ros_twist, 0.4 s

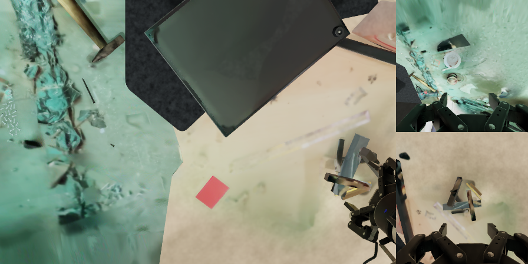R 371 -577 146, 6 -1 -100, -92 40 -6, 87. L 373 361 414, 47 0 -88, 1 100 0, 88. Camera 672 -80 974, -23 -20 -95, 5 -98 19

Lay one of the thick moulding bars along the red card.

right_twist: {linear: {x: -0.015, y: -0.012, z: -0.037}, angular: {x: 0.01, y: 0.06, z: 0.16}}
right_gripper: {position: 0.088}
left_twist: {linear: {x: 0.000, y: 0.000, z: 0.000}, angular: {x: 0.00, y: 0.00, z: 0.00}}
left_gripper: {position: 0.088}
